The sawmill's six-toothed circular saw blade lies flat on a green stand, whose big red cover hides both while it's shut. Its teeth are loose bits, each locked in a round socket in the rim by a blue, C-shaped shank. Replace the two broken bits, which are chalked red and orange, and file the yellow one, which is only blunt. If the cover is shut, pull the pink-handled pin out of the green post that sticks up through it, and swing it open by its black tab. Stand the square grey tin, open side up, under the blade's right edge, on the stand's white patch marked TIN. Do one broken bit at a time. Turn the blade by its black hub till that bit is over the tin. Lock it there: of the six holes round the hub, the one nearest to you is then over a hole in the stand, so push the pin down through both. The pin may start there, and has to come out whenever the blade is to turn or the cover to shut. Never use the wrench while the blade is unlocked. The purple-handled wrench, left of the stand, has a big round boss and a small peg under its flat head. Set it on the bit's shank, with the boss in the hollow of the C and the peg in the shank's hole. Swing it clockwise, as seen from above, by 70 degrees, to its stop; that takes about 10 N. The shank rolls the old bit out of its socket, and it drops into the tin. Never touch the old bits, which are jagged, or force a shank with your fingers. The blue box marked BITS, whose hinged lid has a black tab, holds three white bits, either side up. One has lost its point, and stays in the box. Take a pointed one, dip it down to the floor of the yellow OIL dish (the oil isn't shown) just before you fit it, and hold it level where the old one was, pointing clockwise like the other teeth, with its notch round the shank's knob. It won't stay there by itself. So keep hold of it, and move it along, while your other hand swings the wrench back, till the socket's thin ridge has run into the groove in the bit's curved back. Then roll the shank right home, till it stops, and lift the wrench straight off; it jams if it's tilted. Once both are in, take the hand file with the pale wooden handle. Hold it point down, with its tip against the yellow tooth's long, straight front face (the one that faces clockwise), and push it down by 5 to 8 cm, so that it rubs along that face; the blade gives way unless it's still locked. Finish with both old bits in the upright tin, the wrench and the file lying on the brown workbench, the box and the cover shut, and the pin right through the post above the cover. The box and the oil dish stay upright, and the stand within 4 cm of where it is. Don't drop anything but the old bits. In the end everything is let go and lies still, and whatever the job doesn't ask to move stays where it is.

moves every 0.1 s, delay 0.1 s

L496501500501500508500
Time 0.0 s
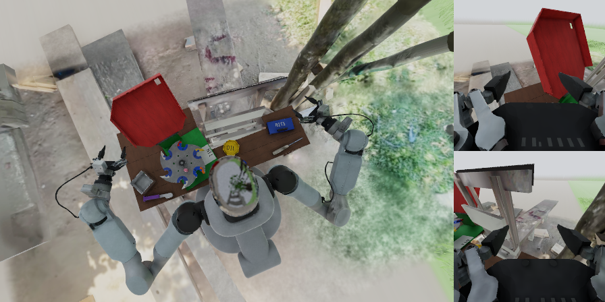C580 R586726354432522570572499570092e632750221 L370730299503528596600499497093e413740153

L491503499502500516500
L491505498502501518495
L491505499501501518495e505491494
L491505499501501518493e504491494
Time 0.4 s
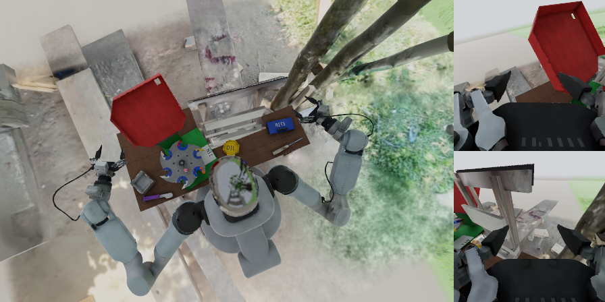C580 R586726354432522570572499570092e632750221 L367730299497526597597522497091e415740152

L491505499501500519495
L491506500501500519495
L492506501501501518500
L492506501502501518495
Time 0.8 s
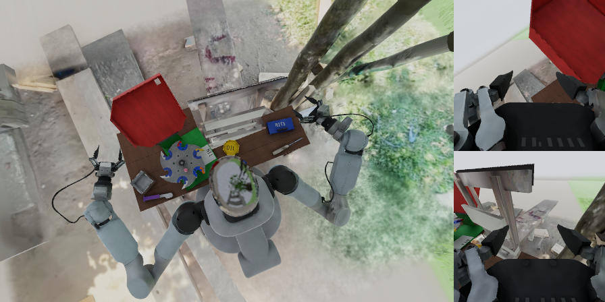C580 R586726354432522570572499570092e632750221 L362731299491523597587550497084e416738150

L490507500502501518500
L491508501501501518495
L490507502501501518500
L492508503501502518495
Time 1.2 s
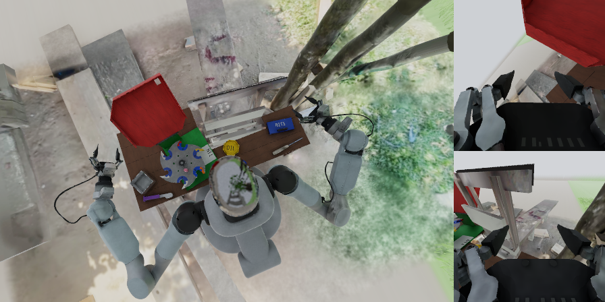C580 R586726354432522570572499570092e632750221 L359733299487517598569572497079e416738150

L492509504501502518500
L492509506501502517494
L493509507502503517500
L493509508502503518494
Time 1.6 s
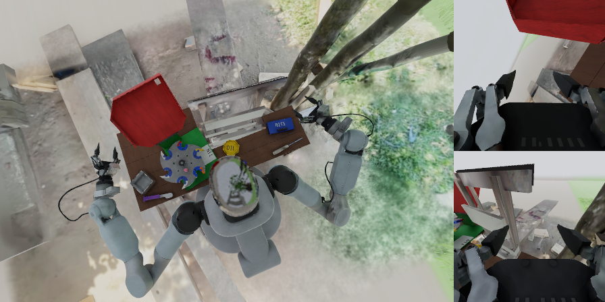C580 R586726354432522570572499570092e632750221 L356736301486512598546589496073e415738151

L492511508502503518500
L494511510502504518494
L494512511501504517495
L495513512501505517494
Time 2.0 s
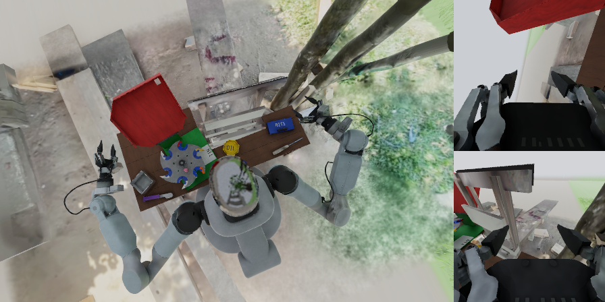C580 R586726354432522570572499570092e632750221 L354740305489506599519598496067e411738155

L495513513502506517495
L494515514502506517500
L494515516501506517500
L495516517500506517500
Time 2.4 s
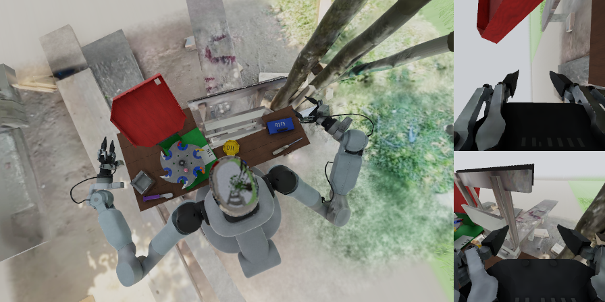C580 R586726354432522570572499570092e632750221 L353745311498501600492600498062e403737161

L496516517500507517500
L496517517499508516500e474474525
L495517517498508516500e473468529
L495519516496509516500
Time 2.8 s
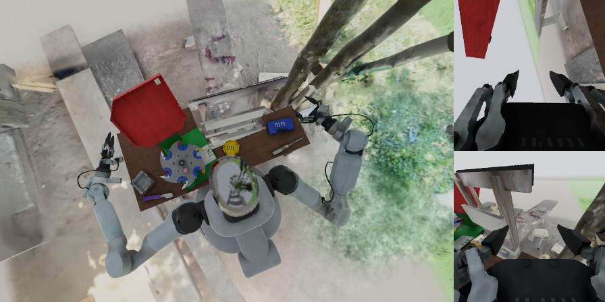C580 R586726354432522570572499570092e632750221 L353751319509502600467594501062e394730171

L495520515495509515500
L494517513495509515500
L495516511494510515500
L495514509492510514500
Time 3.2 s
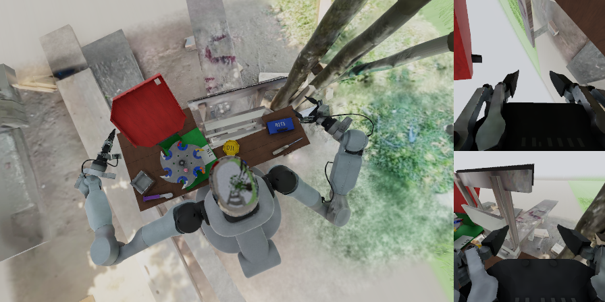C580 R586726354432522570572499570092e632750221 L353757325523512597446584502062e385719184

L495513507491510514500
L496511504491510513500
L496511502490510513500
L497509500490510512500
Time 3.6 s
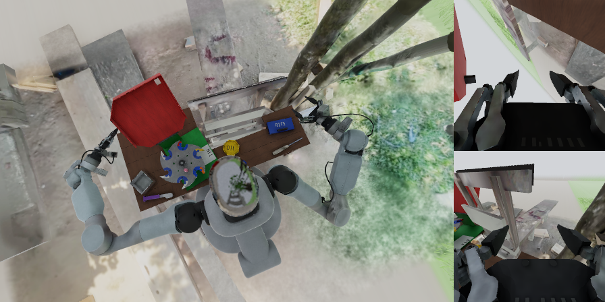C580 R586726354432522570572499570092e632750221 L352762328534530589431572502062e380710196

L498507498490510512500
L498506495490511512500
L499504494490511511500
L500504492490510511500
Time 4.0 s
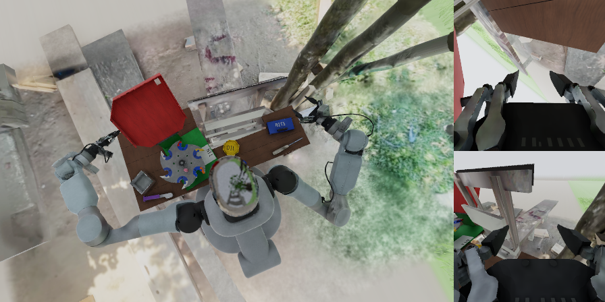C580 R586726354432522570572499570092e632750221 L353766326541550577420559505062e379703205

L501504490490510511500
L503504487490511511500e504473518
L504504485490511512500e506470517
L504505480489511513500
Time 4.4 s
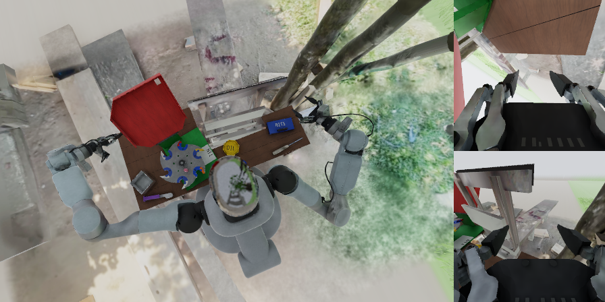C580 R586726354432522570572499570092e632750221 L354768322542567561412546510062e380695212

L508505479490512511500
L510504478491512511500
L511505476491512512500
L515504473491513511500e512471498
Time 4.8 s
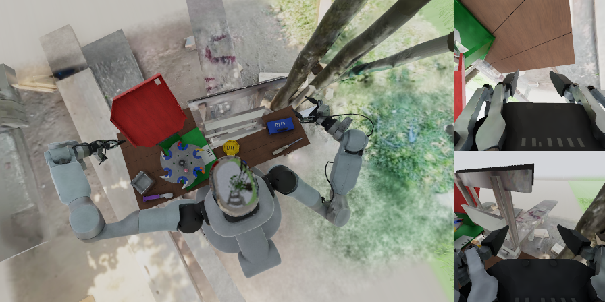C580 R586726354432522570572499570092e632750221 L356771312537582543407532519062e382686213

L517504470492514511500e514468497
L516505467492513512500
L517507466493512511500
L514504479496508506500
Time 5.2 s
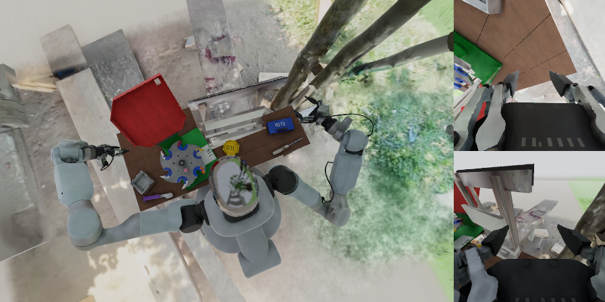C580 R586726354432522570572499570092e632750221 L361773299528592526408519534062e387675210

L515504479497508506500e513479493
L515505471496510509500e518473490
L516503473496509507500
L516506473496509507500
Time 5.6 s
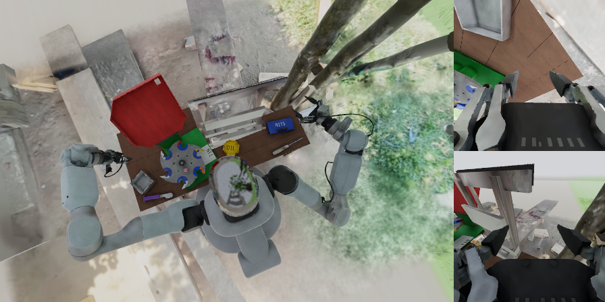C580 R586726354432522570572499570092e632750221 L367774290520596518411510544062e393667205

L515505471496510508500
L517504473496509507500e518481490
L511503485498505504500e512486497
L510503487498504502500
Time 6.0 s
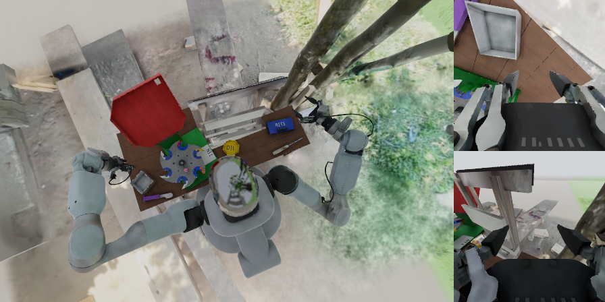C580 R586726354432522570572499570092e632750221 L371776279511599511416503554062e398662200

L508503485498504503500
L508502486498504504500
L507502489498504503500
L506502490498503502500
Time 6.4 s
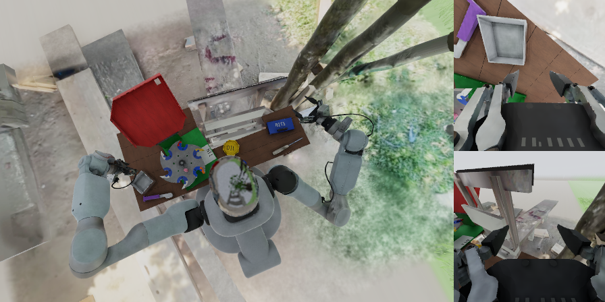C580 R586726354432522570572499570092e632750221 L374777274507599508419501559062e402659198

L505502492499503502500
L504501493499503502500
L504501493
L504501493499502501500
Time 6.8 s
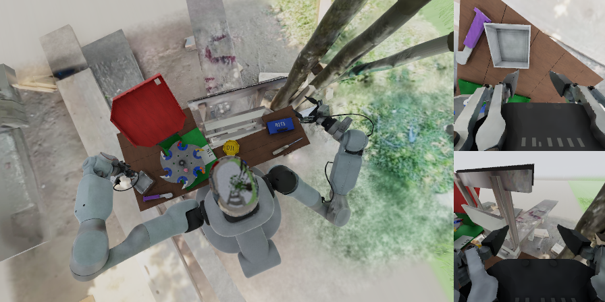C580 R586726354432522570572499570092e632750221 L376777271505600506421500562062e404657196

L503501494
L502501497
Le504496502
Le503496502
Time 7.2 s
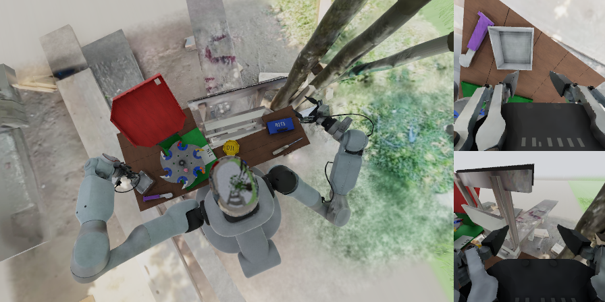C580 R586726354432522570572499570092e632750221 L377778270504600505422500563062e405656196

hold
hold
hold
L502513498500501500478
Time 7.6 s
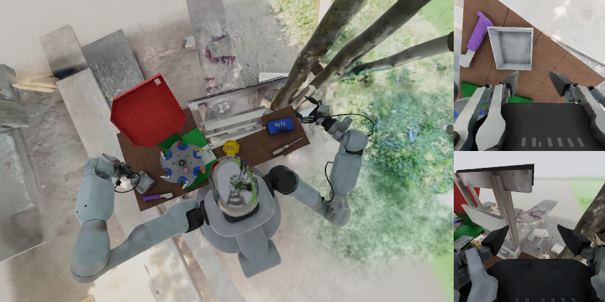C580 R586726354432522570572499570092e632750221 L377778270504600505422500563062e405656196

L503522498500501500478
L505519497499501500484
L502514499500500500487
L501514500500500500491
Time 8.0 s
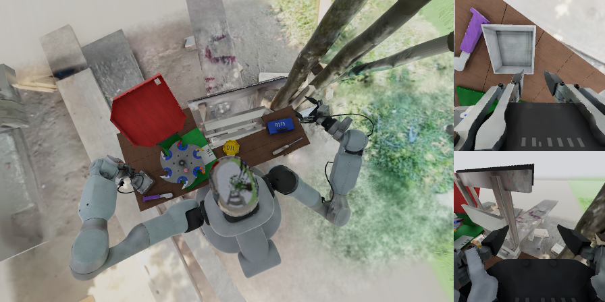C580 R586726354432522570572499570092e632750221 L377784269503600505423499564039e403658197

L501514498500500500494
L501508499
L501506499500500500494e499499506
L500507500499500500494e498499507
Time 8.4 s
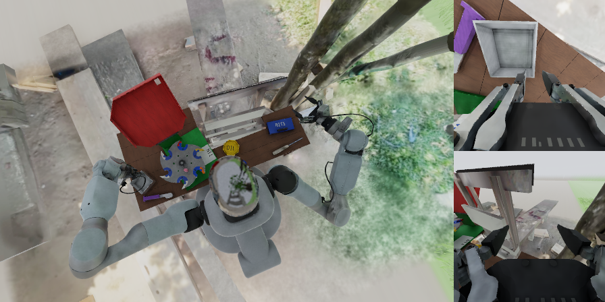C580 R586726354432522570572499570092e632750221 L378789269503600506423499564032e401660198

L500508499
L499507501
L499507501
L499505501
